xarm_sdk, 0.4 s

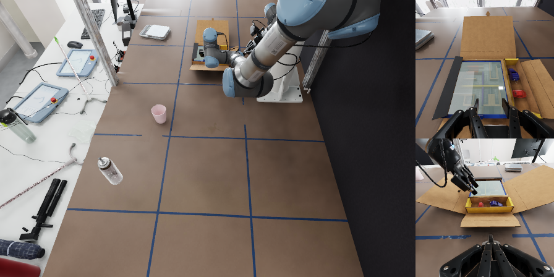R 182 -275 32, 67 -1 -74, -2 -100 0, 0. L 402 -221 41, -1 -54 -84, -100 2 0, 60. Camera 372 1111 1020, 2 -57 -82, -100 -3 -1
right.set_servo_cartesian([181.7, -275.4, 32.4, 179.7, -42.1, -0.7])
right.set_gripper_position(0)
left.set_servo_cartesian([401.9, -221.0, 40.9, -179.8, -32.5, -91.3])
left.set_gripper_position(585)

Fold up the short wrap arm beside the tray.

right.set_servo_cartesian([208.6, -275.7, 31.9, 179.8, -42.1, -0.7])
left.set_servo_cartesian([398.9, -220.6, 37.9, -180.0, -32.1, -91.3])
left.set_gripper_position(579)
